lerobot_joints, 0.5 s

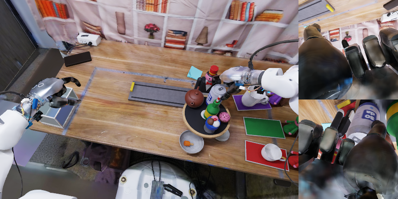R joints -26 -66 -25 -110 -19 15 48, 545 -199 222, -14 30 -94, -91 -41 0, 58, tips 39 -134 242, 38 -206 242, 36 -145 142, 59 -145 137, 72 -151 118. L joints 93 24 -47 -130 22 -19 -31, 404 383 271, 38 -40 -83, 91 31 27, 57, tips -50 140 227, -49 209 224, -21 160 127, 2 159 126, 18 171 111. Camera 30 28 884, 54 9 -84, 16 -99 0
{"right_j1.pos": -25.6, "right_j2.pos": -66.2, "right_j3.pos": -24.8, "right_j4.pos": -109.7, "right_j5.pos": -19.4, "right_j6.pos": 14.6, "right_j7.pos": 47.8, "right_grip.pos": 62, "right_thumb_x.pos": 38.8, "right_thumb_y.pos": -134.1, "right_thumb_z.pos": 241.6, "right_index_x.pos": 38.3, "right_index_y.pos": -206.3, "right_index_z.pos": 241.5, "right_middle_x.pos": 35.8, "right_middle_y.pos": -145.3, "right_middle_z.pos": 142.1, "right_ring_x.pos": 59.4, "right_ring_y.pos": -144.6, "right_ring_z.pos": 136.7, "right_little_x.pos": 71.9, "right_little_y.pos": -150.8, "right_little_z.pos": 118.3, "left_j1.pos": 93.3, "left_j2.pos": 23.7, "left_j3.pos": -47.2, "left_j4.pos": -129.8, "left_j5.pos": 22.4, "left_j6.pos": -18.7, "left_j7.pos": -30.7, "left_grip.pos": 61, "left_thumb_x.pos": -49.6, "left_thumb_y.pos": 140.2, "left_thumb_z.pos": 226.7, "left_index_x.pos": -48.6, "left_index_y.pos": 209.2, "left_index_z.pos": 223.9, "left_middle_x.pos": -20.8, "left_middle_y.pos": 159.7, "left_middle_z.pos": 126.7, "left_ring_x.pos": 1.9, "left_ring_y.pos": 159.5, "left_ring_z.pos": 126.4, "left_little_x.pos": 18.0, "left_little_y.pos": 171.4, "left_little_z.pos": 111.2}

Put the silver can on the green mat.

{"right_j1.pos": -28.2, "right_j2.pos": -72.8, "right_j3.pos": -19.7, "right_j4.pos": -109.1, "right_j5.pos": -13.9, "right_j6.pos": 15.7, "right_j7.pos": 47.1, "right_grip.pos": 15, "right_thumb_x.pos": 38.8, "right_thumb_y.pos": -134.1, "right_thumb_z.pos": 241.6, "right_index_x.pos": 38.3, "right_index_y.pos": -206.3, "right_index_z.pos": 241.5, "right_middle_x.pos": 35.8, "right_middle_y.pos": -145.3, "right_middle_z.pos": 142.1, "right_ring_x.pos": 59.4, "right_ring_y.pos": -144.6, "right_ring_z.pos": 136.7, "right_little_x.pos": 71.9, "right_little_y.pos": -150.8, "right_little_z.pos": 118.3, "left_j1.pos": 93.3, "left_j2.pos": 23.7, "left_j3.pos": -47.2, "left_j4.pos": -129.8, "left_j5.pos": 22.4, "left_j6.pos": -18.7, "left_j7.pos": -30.7, "left_grip.pos": 64, "left_thumb_x.pos": -49.6, "left_thumb_y.pos": 140.3, "left_thumb_z.pos": 226.7, "left_index_x.pos": -48.5, "left_index_y.pos": 209.0, "left_index_z.pos": 223.9, "left_middle_x.pos": -20.8, "left_middle_y.pos": 159.7, "left_middle_z.pos": 126.7, "left_ring_x.pos": 1.9, "left_ring_y.pos": 159.5, "left_ring_z.pos": 126.4, "left_little_x.pos": 18.0, "left_little_y.pos": 171.4, "left_little_z.pos": 111.2}
